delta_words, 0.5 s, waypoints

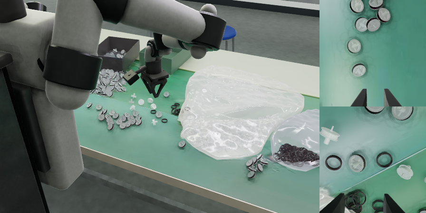R -21 586 972, 1 100 2, -53 -2 85, 30. L -286 532 1009, 33 93 -18, -50 1 -87, 13. Camera 692, 0 55 83, 100 0 0

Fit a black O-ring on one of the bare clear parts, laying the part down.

R right 38 down 63 near 29 tipnear 1 cw 4 tipleft 1 open 1 L right 0 tipaway 0 open 1
